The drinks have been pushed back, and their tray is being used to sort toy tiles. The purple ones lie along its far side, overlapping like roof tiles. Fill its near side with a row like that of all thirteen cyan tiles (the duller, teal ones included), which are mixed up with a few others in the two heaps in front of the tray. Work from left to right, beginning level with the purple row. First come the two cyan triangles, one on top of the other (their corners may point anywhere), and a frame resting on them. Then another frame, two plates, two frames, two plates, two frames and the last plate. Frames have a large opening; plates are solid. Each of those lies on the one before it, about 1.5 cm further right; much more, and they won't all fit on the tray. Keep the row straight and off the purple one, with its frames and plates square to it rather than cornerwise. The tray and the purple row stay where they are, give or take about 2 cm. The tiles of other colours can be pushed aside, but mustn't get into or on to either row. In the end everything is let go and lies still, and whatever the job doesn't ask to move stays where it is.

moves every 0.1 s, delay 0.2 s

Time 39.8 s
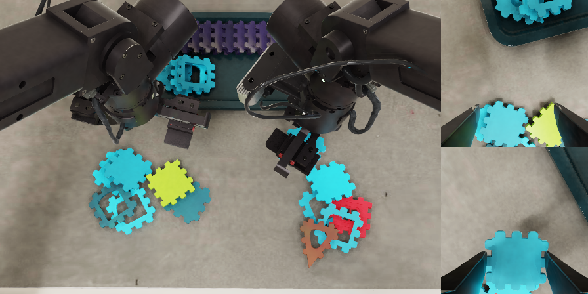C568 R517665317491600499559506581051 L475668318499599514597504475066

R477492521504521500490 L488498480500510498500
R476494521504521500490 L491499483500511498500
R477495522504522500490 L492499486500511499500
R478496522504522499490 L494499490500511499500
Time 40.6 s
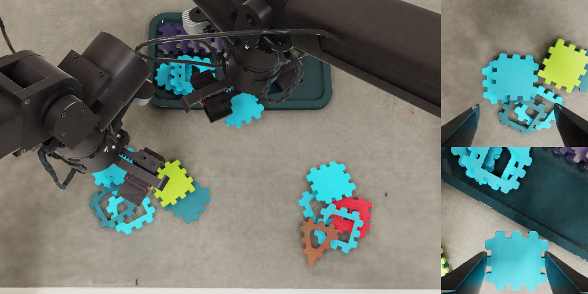C568 R497662334491599510590503543051 L467668305504599512588502452066

R490499514504522500490 L497500493
R492499512505522499490 L497499494
R494499512505522499490 L498499495
R495499511504518499490 L499499496
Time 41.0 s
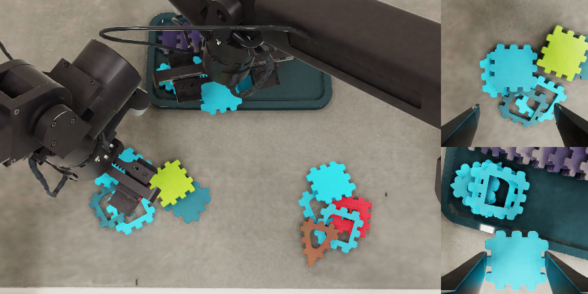C568 R493662339493599515598504519051 L466669303504599511586502449066

R497499510504514499490 L500499498
R498499509503508499490
R498499509503504499490
R497499508503502498490 L501498500
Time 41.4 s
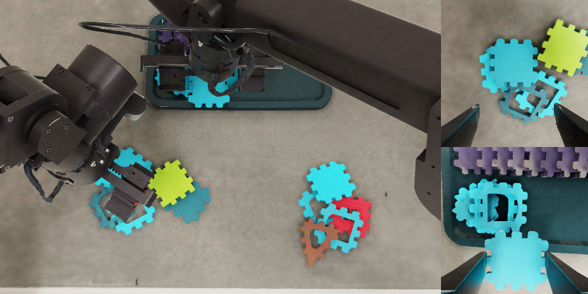C568 R491662341496598518600504503051 L465669302504599511586502449066

R497500508502502498490
R500499507502501498490
R502499505502501498490
R503498504502501498490
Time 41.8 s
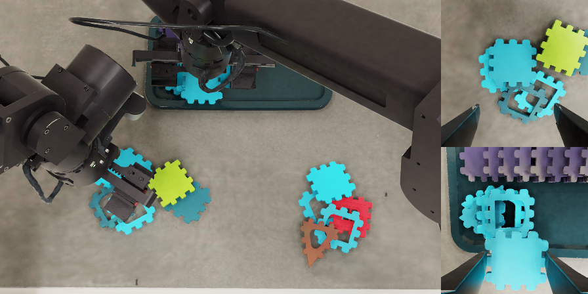C568 R489663343496598518600504501051 L466668302505599512586501449066

R503499505502501498490
R503499505503501498490
R502499505503501499490
R502499504
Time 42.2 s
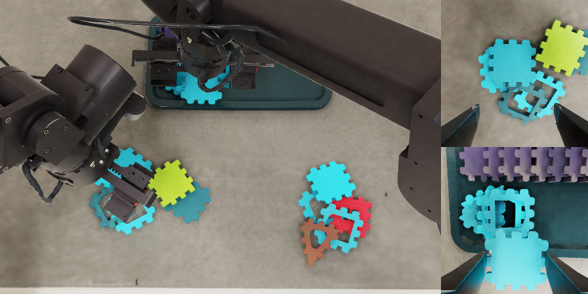C568 R489663343497598518600503501051 L466668302505599512586501449066

R501499502
R501498501
R500498501
hold
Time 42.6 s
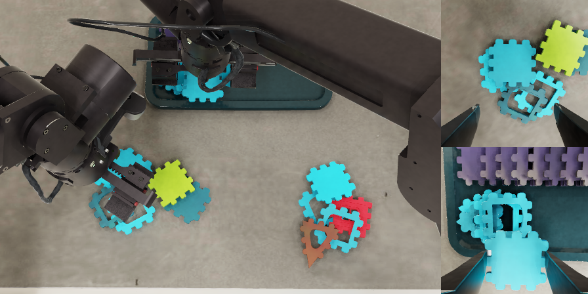C568 R490663344497598520600502501051 L466668302505599512586501449066

hold
hold
hold
hold
hold
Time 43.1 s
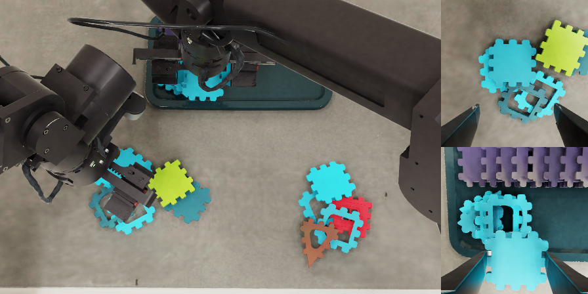C568 R490662344497598521600503501051 L466668302505599512586501449066

R501502506500500504490
R502503512500499508490
R501506518501499515490
R499509519501498520490
R496511515502497519490
R495512511502497516490
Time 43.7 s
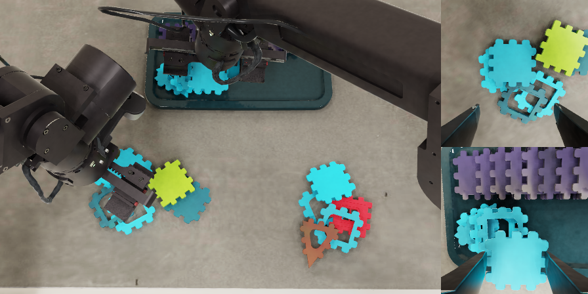C568 R492664348486597521599514499051 L466668302505599512586501449066

R493510506502497509490
R493508502501498505490
R495506501
R497506499
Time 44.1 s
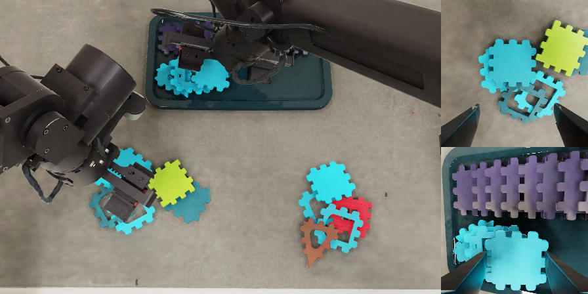C568 R492668352471593523595530500051 L466668302505599512586501449066

R498505499
R498504498
R498503498499498500514
R498503499499498500514
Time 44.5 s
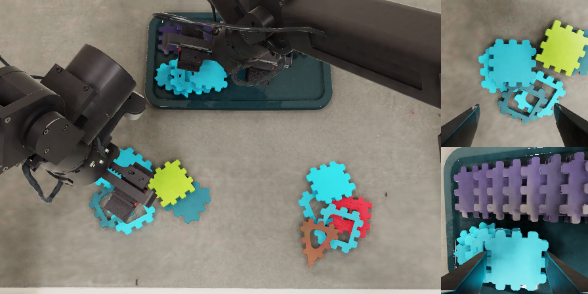C568 R492669352470593523595531500051 L466668302505599512586501449066

R498502499499498500510
R498501499
R499497500 L504506506501501502500
R500494500 L508512513502502504500
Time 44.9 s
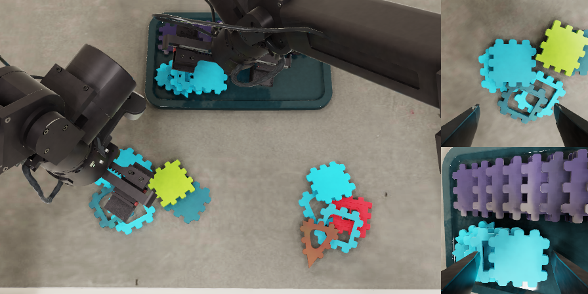C568 R492670352470593522595531501064 L466668302505599512586501449066

R500489499 L507519514504503506500
R500484499 L504523512505503506500
R504482490 L499521506503502504500
R509484480501500499500 L497517502
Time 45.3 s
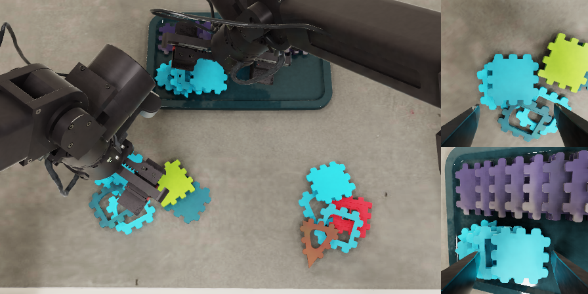C568 R492667352470593521595530501064 L468674306501599514584507447066

R513490472501500496496 L497512500
R515494471501500494500 L497509499
R516496471501501493500 L498505500
R516496471501501494500 L498503500
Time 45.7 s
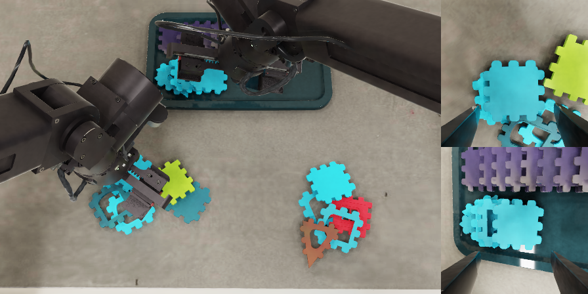C568 R496663342473594521596527503061 L468679306500599515584508446066

R516496471501501494500 L498502500
R517496471501501494500 L498502500
R517497471502501493500 L497502500500500502477
R517498471502501493500 L498501500500500501477
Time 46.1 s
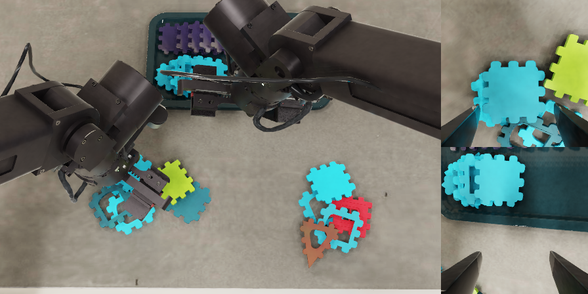C568 R501662330480596522598519504061 L468679306500599515584508446066

R517498472501501494500 L499501499500500501487
R518498472501501494500 L499500499500500501491
R518498471501501493500 L497494501500500501491
R518498471502502493500 L496489503500500500491
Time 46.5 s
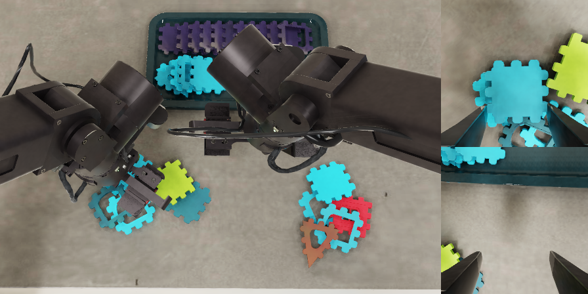C568 R507662319487597522599512506061 L467680307499599516584509446052

R518499471502502493500 L504482507501498500490
R518499471502502493500 L512479511502496501490
R518499471501501494500 L519483515503492502490
R518499471501501494500 L522488516504489503490
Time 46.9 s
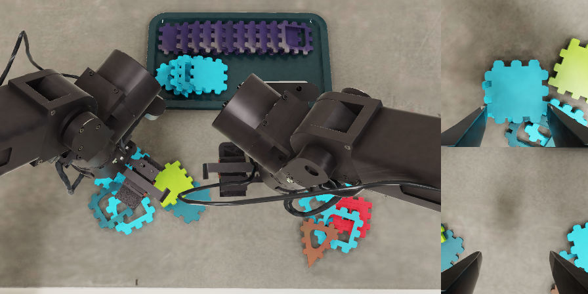C568 R512662307495597524600503507061 L468674310498599517584511447052

R517499474502502493500 L524492518505488503490
R517500477502502493500 L524493519506488503490
R515500481502502493500 L524495520506488503490
R513499484502502493500 L524496520506487503490
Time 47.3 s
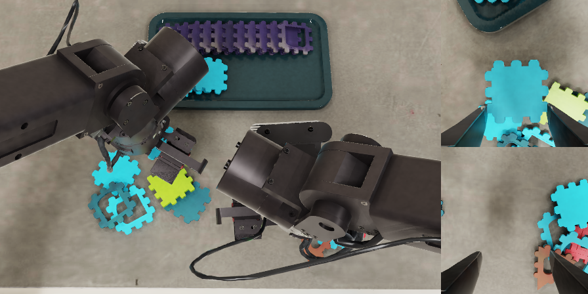C568 R517663296502597525600496508061 L477671317492597522589517459052

R512499488502502493500 L523497519505487503490
R511499490502501493500 L523498519505487503490
R510499493502501494500 L520499517506488503490
R509500494502501495500 L517500515506488504490
